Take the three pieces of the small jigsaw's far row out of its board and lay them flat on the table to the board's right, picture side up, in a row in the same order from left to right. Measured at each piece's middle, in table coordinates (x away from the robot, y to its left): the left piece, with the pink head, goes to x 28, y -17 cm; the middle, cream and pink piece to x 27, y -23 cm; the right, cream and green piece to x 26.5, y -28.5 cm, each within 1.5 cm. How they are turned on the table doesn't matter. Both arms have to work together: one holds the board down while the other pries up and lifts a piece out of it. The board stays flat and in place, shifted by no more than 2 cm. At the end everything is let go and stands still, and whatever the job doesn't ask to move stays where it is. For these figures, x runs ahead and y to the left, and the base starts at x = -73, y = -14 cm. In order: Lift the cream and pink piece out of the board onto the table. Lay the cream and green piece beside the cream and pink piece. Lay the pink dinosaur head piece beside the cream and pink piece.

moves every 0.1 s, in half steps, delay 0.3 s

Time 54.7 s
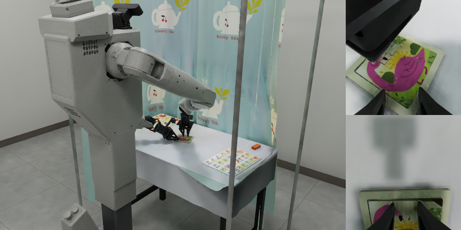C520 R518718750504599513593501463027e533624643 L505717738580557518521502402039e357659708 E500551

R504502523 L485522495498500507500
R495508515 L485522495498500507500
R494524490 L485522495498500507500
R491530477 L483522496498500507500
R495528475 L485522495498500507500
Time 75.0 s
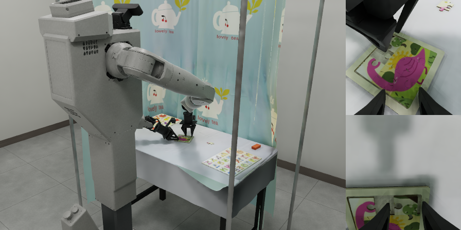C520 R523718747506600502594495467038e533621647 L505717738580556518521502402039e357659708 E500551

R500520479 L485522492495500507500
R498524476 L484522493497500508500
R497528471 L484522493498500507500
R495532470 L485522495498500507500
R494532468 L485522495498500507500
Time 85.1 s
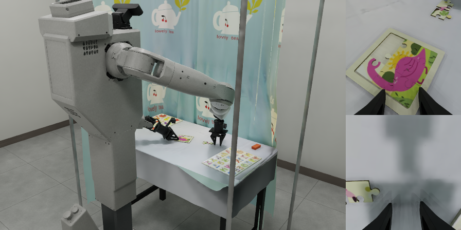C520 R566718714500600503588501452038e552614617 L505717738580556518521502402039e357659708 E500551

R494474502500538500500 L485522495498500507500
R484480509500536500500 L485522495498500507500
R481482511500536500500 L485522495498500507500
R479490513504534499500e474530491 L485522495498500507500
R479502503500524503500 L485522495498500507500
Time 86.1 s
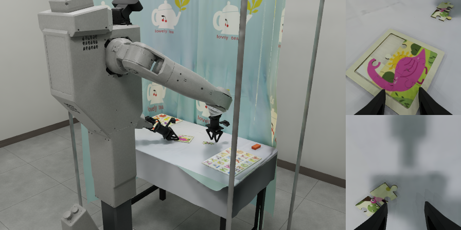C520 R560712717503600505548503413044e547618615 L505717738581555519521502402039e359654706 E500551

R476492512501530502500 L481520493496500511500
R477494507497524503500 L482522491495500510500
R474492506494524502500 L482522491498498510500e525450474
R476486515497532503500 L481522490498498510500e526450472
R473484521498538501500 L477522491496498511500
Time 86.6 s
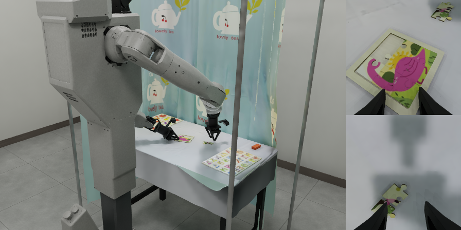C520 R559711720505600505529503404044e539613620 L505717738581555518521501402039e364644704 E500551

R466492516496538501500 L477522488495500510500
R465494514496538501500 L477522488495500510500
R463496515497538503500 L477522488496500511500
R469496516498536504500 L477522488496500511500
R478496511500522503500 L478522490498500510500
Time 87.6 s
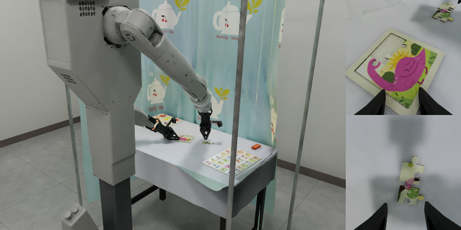C520 R549712727506600501477502403044e518607635 L506717738581556519522501402039e375628699 E500551

R493510504500518500500 L478524490498500507500
R497508500501514502500 L480524488497500508500
R497502500500506503500e478506505 L480524488497500508500
Re484506503 L478524490497500508500
R494498502 L478524490498500507500
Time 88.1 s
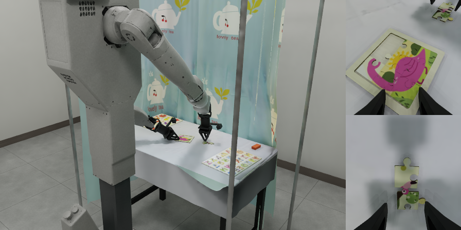C520 R549715727507600499461502408044e514608638 L506717738581556519522501402039e375628699 E500551

R491498502 L480524488497500508500
R496498501 L478524490497500508500
R500496500 L478524490497500508500
R501494502 L478524490497500508500
R501496502 L478524490497500508500
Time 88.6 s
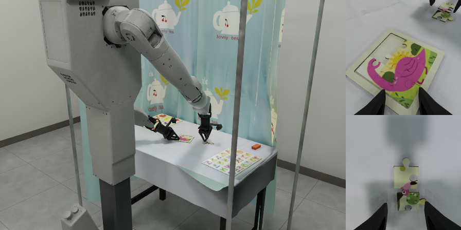C520 R549716727506600499460502408044e511609639 L506717738581556519522501402039e375628699 E500551

L480524488497500508500
R501496502 L478524490497500508500
L478524490497500508500
L480524488497500508500
L478524490498500507500
L478524490498500507500
L480524488497500508500
R493506501 L481522490497500508500
R488516502 L478524490497500508500
R488512502 L478524490497500508500
R493508504e472508511 L478524490497500508500
R500508500e468508512 L479524491497500508500
R488514495 L478524490497500508500
R478520487 L480524488497500508500
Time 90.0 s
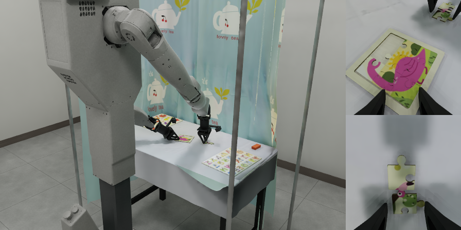C520 R548718727506600499460501409044e509609641 L506717738581556519522501402039e375628699 E500551

R487518482 L478524490498500507500
R497512487 L479524491497500508500
R497512487e482512491 L480524488497500508500
R493514485e478514490 L480524488497500508500
R489516483 L478524490497500508500
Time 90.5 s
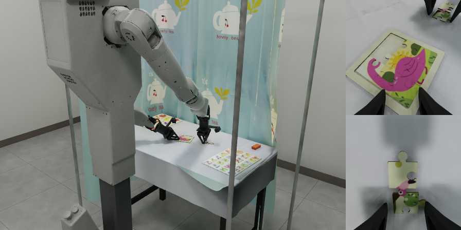C520 R546719727505600499460501409044e505611642 L506717738581556519522501402039e375628699 E500551

R487514488 L478524490497500508500
R488514486 L478524490497500508500
R487514485 L478524490497500508500
R487514485 L481524490498500507500
R488514486 L480524488498500507500
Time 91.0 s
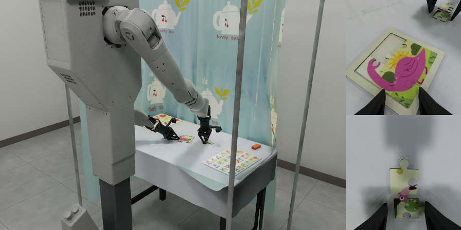C520 R548719727507600500460503408044e504612642 L506717738581556519522501402039e375628699 E500551

R488512486 L480524488497500508500
R487514485 L481522490497500508500
R488514486 L478524490497500508500
R487516485494500502489 L480524488497500508500
R486518480493500504489 L480524488497500508500
R486518480493500504493 L480524488497500508500
R485518476493500504500 L480524488497500508500
R485518476494500502500 L478524490497500508500
R486518478 L479522491497500508500
R485518476 L478524490497500508500
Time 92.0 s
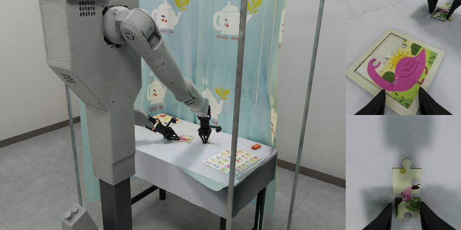C520 R548719727507600499460502409033e503611643 L506717738581556519522501402039e375628699 E500551

R485518476495500504500 L480524488497500508500
R485518476495500504500 L478524490497500508500
R485518476495498504500 L478524490497500508500
R485518476495498504500 L480524488497500508500
R486518478495500504500 L479524491497500508500
R486518478494500502500 L480524488497500508500
R486516478 L480524488497500508500
R485520476497500503495 L481524490497500508500
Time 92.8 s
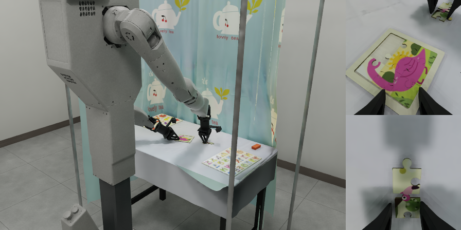C520 R548719727507600499460502408033e503611643 L506717738581556519522501402039e375628699 E500551

R485522473497500503495 L478524490497500508500
R485522473495500504492 L480524488497500508500
R484520472494500502494 L481524490497500508500
R484520472494500502500 L479524491497500508500
R484520472493500504500 L478524490497500508500
R485520473494500505500 L478524490497500508500
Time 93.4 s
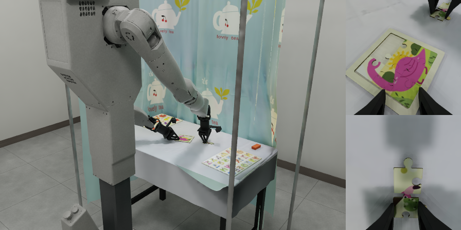C520 R548719728508600501460504408028e503611643 L506717738581556519522501402039e375628699 E500551

R485520473494500505507 L478524490497500508500
R485520473494500505500 L480524488497500508500
R485520473493500504500 L481524490497500508500
R485520473493502504500 L480524488497500508500
R487520472494502502500 L479524491497500508500
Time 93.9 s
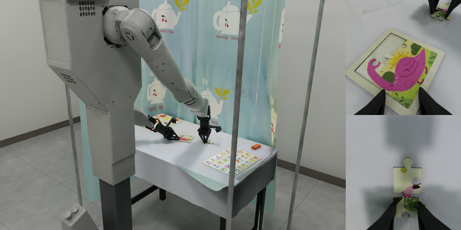C520 R548719728508600501460504408027e503612642 L506717738581556519522501402039e375628699 E500551

R485520473495500504500 L481524490497500508500
R487522472495500504500 L478524490497500508500
R485520473494500505500 L480524488497500508500
R485520473493500504500 L481524490497500508500
R485520473493500504500 L478524490497500508500
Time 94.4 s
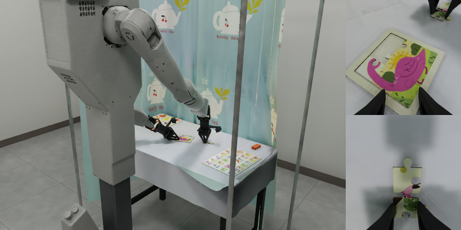C520 R548719728508600501460504408027e503612642 L506717738581556519522501402039e375628699 E500551

R487520472494500502500 L480524488497500508500
R487522472494500502500 L479524491497500508500
R487520472494500502500 L478524490497500508500
R487520472494500502500 L480524488497500508500
R485520473494500502500 L481524490497500508500
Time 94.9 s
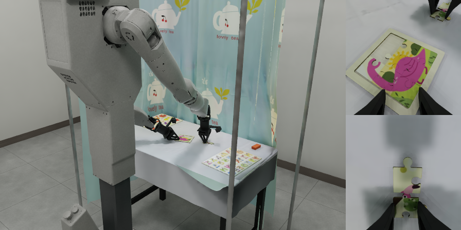C520 R548719728508600501460504408027e503611643 L506717738581556519522501402039e375628699 E500551

R485520473494500505500 L479524491497500508500
R485520473494500505500 L479524491498500507500
R489512481493500504500 L480524488497500508500
R492504488494500502500 L480524488497500508500
R496496495494500502500 L480524488497500508500
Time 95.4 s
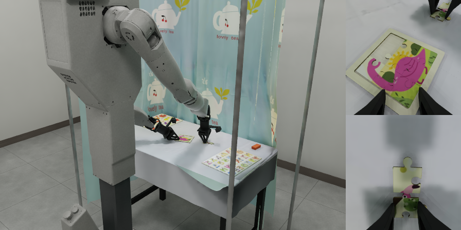C520 R548719728508600501460504408027e503612642 L506717738581556519522501402039e375628699 E500551

R498490501 L478524490497500508500
R500478503 L481524490497500508500
R502466506 L481524490497500508500
R508470503e560478475 L478524490497500508500
R526474499e541484483 L480524488497500508500
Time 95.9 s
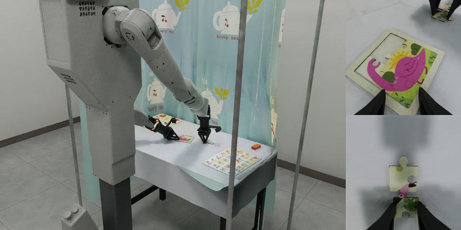C520 R547719727506600497460500408027e504611643 L506717738581556519522501402039e375628699 E500551

R534476503 L481524490497500508500
R525482508 L481524490497500508500
R514488507 L478524490497500508500
R511490507 L478524490497500508500
R509490508 L480524488497500508500
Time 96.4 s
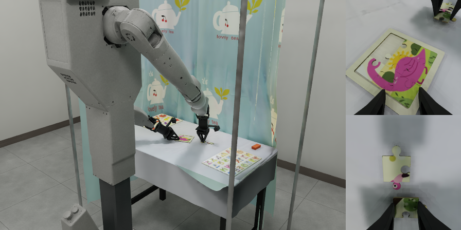C520 R545717726505600496460498408027e511609640 L506717738581556519522501402039e375628699 E500551

R506490508 L480524488497500508500
R505492506 L481524490497500508500
R504496502 L479524491497500508500
L480524488497500508500
L481524490497500508500
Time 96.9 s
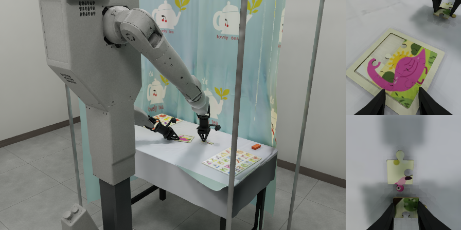C520 R546716727505600497460499408027e511608640 L506717738581556519522501402039e375628699 E500551

L481524490497500508500
R509488492 L479522491497500508500
R521476485 L478524490497500508500
R545480467 L480522488497500508500
R562486452 L481522490498500510500
R560494454 L481524490498500510500
R555502456 L481524490498500507500
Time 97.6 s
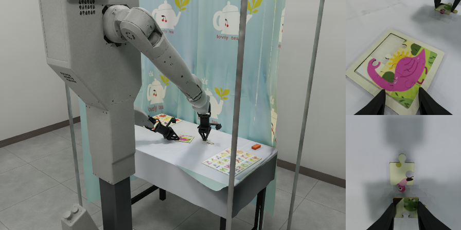C520 R549714726505600497460499408027e513607639 L506717738581556518522501402039e375627699 E500551

R544506465 L480524488498500507500
R536506472 L481524490498500507500
R529504475e485508497 L481522490497500508500
R521502482e479512500 L481524490497500508500
R507516484 L481524490498500510500
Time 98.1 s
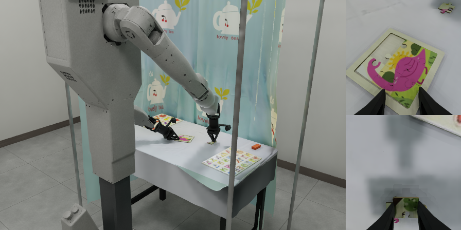C520 R561713717506600497460500408027e518605634 L506717738581556519522501402039e376626698 E500551

R490530482 L481524490498500510500
R486526493 L481524490497500508500
R494514500 L480524488497500508500
R499508498e477502519 L481524490497500508500
R498508501e475500524 L481524490498500510500
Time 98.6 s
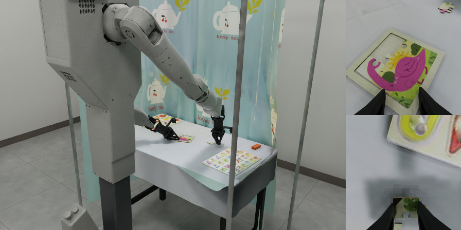C520 R567716713506600497459500409027e515606636 L506717738581556519522501402039e376626698 E500551

R490516501 L481524490498500510500
R483516499 L481524490497500508500
R490506501 L481524490497500508500
R496502498 L481524490497500508500
L479524491498500510500
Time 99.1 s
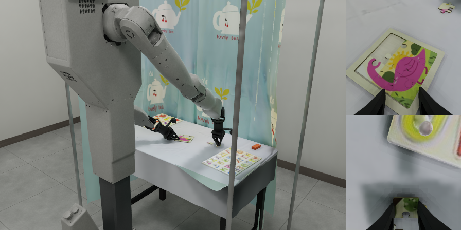C520 R567719713506600497459500409027e512606640 L506717738581556519522501402039e376626698 E500551

L481524490498502510500
L481524490497500508500
L479524491497500508500
L479524491497500508500
L480524488497500508500
R500498500500500500514 L481524490499500508500
R500498500500500500514 L481524490498500507500
R500498503501500502510 L480524488497500508500
R500498503 L481524490497500508500
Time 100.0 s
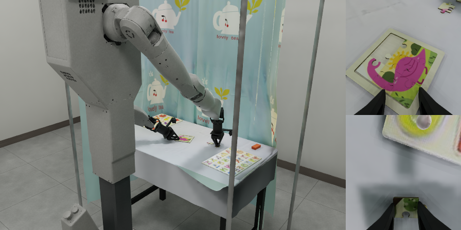C520 R566719713506600497460499408029e511605641 L506717738581556519522501402039e376626698 E500551

R500496503 L480524488497500508500
R500496500 L480524488497500508500
R500486494500492500500 L479524491497500508500
R499472498500484500500 L481524490497500508500
R487460506501472502500 L481524490497500508500
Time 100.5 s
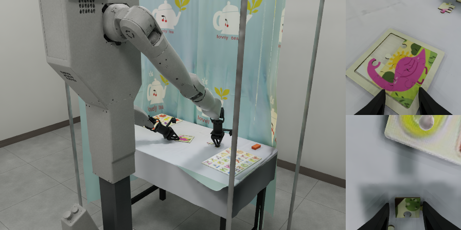C520 R567719714506600497460500408040e511605641 L506717738581556519522501402039e376626698 E500551

R485452507500466500500 L481524490497500508500
R476462515500462500500 L481524490497500508500
R471466530502458499500e524490485 L481524490497500508500
R462470545506460500500 L481522490497500508500
R452484546504462502500 L480524488497500508500
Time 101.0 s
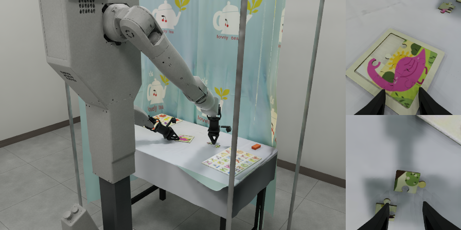C520 R560715715504600498479498402040e516607632 L506717738581556519522501402039e376626698 E500551

R438494542501460502500e475508516 L479524491497500508500
R438492545503460500500e472508519 L481524490497500508500
R433496544503460503500 L481524490497500508500
R433498539503460503500 L479524491497500508500
R443494541501460502500 L478524490497500508500
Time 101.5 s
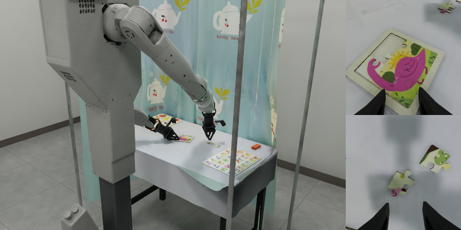C520 R552710723505600500513500401040e517606633 L506717738581556519522501402039e376626698 E500551

R450490543503462500500 L481524490497500508500
R451484547504462502500 L481524490497500508500
R445486547503460503500 L481524490497500508500
R447490543501460502500 L480524488497500508500
R448490541502462499500 L478524490497500508500
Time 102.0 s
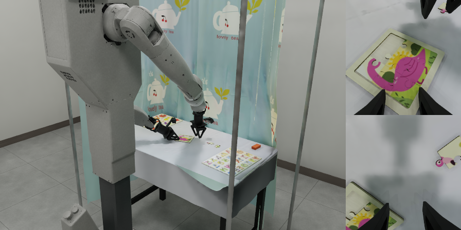C520 R536711732501600503547502412040e513607637 L506717738581556519522501402039e376626698 E500551

R445488544503462500500 L480524488497500508500
R445488544503462500500 L481524490497500508500
R450490543501462502500 L481524490497500508500
R454490539501466502500 L481524490497500508500
R471488530502476499500 L481524490497500508500
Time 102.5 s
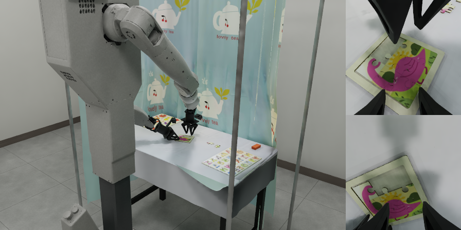C520 R522711741498600505574505433040e509604645 L506717738581556519522501402039e376626698 E500551

R478496524502480499500 L481524490497500508500
R483508517500482500500e484476534 L480524488497500508500
R489510512499484498500e482478534 L480524488497500508500
R491498521502488499500 L481524490497500508500
R493494522503490500500 L481524490497500508500
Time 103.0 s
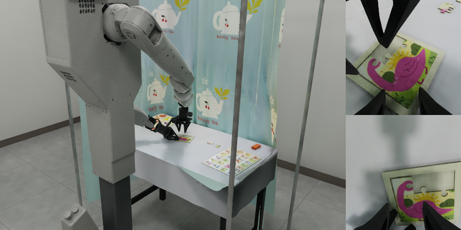C520 R512712748495600505588506453040e504601653 L506717738581556519522501402039e376626698 E500551

R493496514502492499500 L479524491497500508500
R498504504499492498500 L481524490497500508500
R500508503500492500500 L481524490497500508500
R504510502499492498500 L478524490497500508500
R500504506502494499500 L481522490497500508500
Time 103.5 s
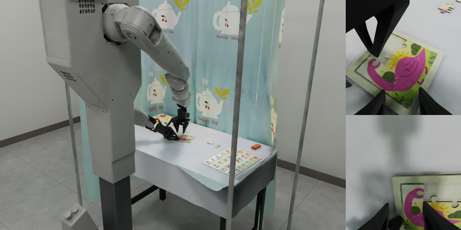C520 R509714751495600505592507462040e500598659 L506717738581556519522501402039e376626698 E500551

R498498507 L481524490497500508500
R495494507e491500502 L481524490497500508500
R501494504 L480524488497500508500
L481524490497500508500
R499502496 L479524491497500508500
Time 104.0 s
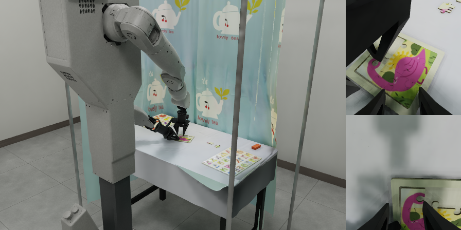C520 R509716751495600505594506467040e495598662 L506717738581556519522501402039e376626698 E500551

L479524491497500508500
L481524490497500508500
L481524490497500508500
L481524490497500508500
L481524490497500508500
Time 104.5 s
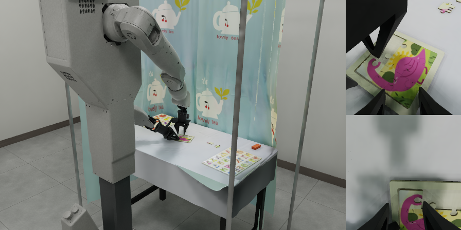C520 R510716751496600505594506467040e494598662 L506717738581556519522501402039e376626698 E500551

L480524488497500508500
L481524490497500508500
L479524491497500508500
L478524490497500508500
L481524490497500508500
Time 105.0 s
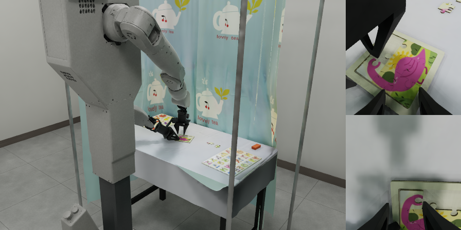C520 R510715751496600505594506467040e493598662 L506717738581556519522501402039e376626698 E500551

L479524491497500508500
R503506497 L480524488497500508500
R507512496 L481524490497500508500
R506512498 L479524491497500508500
R495508504e453498522 L480524488497500508500
R494508500 L481524490497500508500
R498512494 L479524491497500508500
R504522483 L481524490498500507500
R506526479 L479524491498500507500
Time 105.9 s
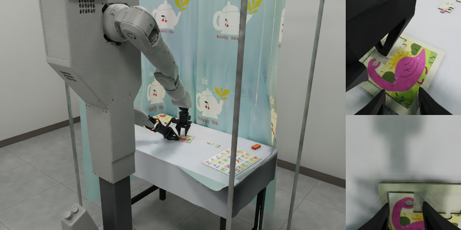C520 R512718750495600505594506466040e486598666 L506717738580556519522501402039e376626699 E500551

R509526477 L479524491498500507500
R509524479 L479524491498500507500
R509526477 L481524490498500507500
R509530471 L479524491497500505500
R510534468 L481524490497500505500
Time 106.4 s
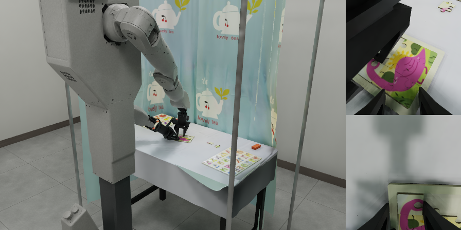C520 R510719751494600506594507467040e485598666 L505717738580557519522501402039e376626699 E500551

R511538464 L481524490497500505500
R512542461 L481524490497500505500
R512542461 L479524491
R512540461 L481524490
R513540463 L481524490
R513540463 L481524490
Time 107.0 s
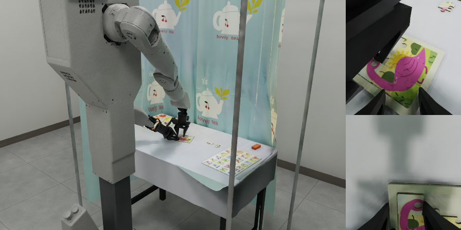C520 R510719751494600506594508468040e485598666 L505717738580557519522501402039e376626699 E500551

R512540461 L481524490
R512540461 L482524491
R512540461 L481524490
R512540461 L482524491
R512540461 L481524490
R500500500500500500500 L481524490497500505500
L481524490
R500502494 L482522491498500507500
R500502494 L481524490498500507500
R500502494 L481522490498500507500
R500502494 L481522490498500507500
R500502494e544508478 L482524491498500507500
R503494495 L481524490498500507500
